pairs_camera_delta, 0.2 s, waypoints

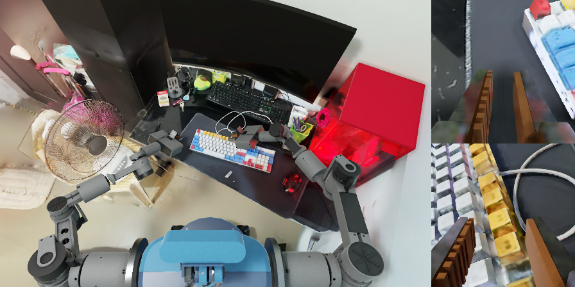R 83 -30 1228, -73 1 68, 53 -61 58, 25. L -180 -30 1214, 45 -27 85, 80 55 -25, 10. Camera 1143, 1 -45 -89

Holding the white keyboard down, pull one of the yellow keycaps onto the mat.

R: position x=+0 y=+1 z=+3 rotation rx=-0.2 ry=-0.1 rz=-0.1 grip=-1 | L: position x=+50 y=+19 z=-7 rotation rx=-2.1 ry=+2.7 rz=+7.0 grip=-5
